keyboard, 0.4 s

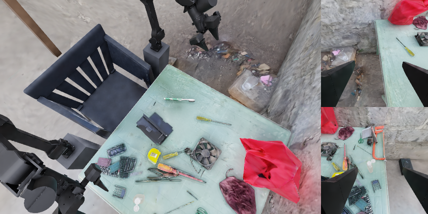R -211 582 -104, 64 64 -43, -55 -1 -84, 86. L 256 592 578, 59 64 -49, -65 2 -76, 86. Camera 862, 0 93 37, 100 0 0

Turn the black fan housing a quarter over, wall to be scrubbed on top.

L> a70 f44 s151 i1 e29
